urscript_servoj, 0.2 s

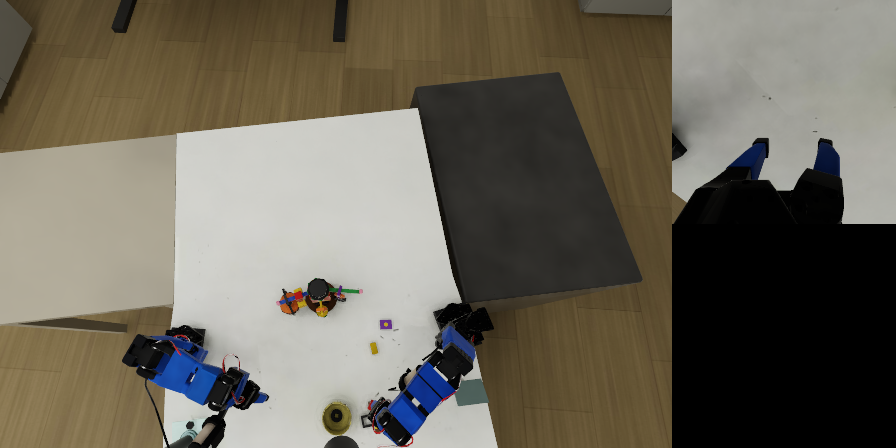R joints -28 28 -22 85 -82, -149 -116 59, 1 0 -100, -70 -71 0, 22. L joints 21 -15 18 85 -4, -85 148 93, -2 -3 -100, -58 -82 4, 45. Camera -25 -43 894, 33 -1 -94, -8 -100 -1
servoj([-0.4905, 0.4882, -0.3834, 1.4897, -1.4295]) # right
rq_move(206) # right
servoj([0.3659, -0.2613, 0.3058, 1.4831, -0.0762]) # left
rq_move(155) # left

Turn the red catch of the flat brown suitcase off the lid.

servoj([-0.5377, 0.4683, -0.3886, 1.5061, -1.4853]) # right
rq_move(203) # right
rq_move(153) # left
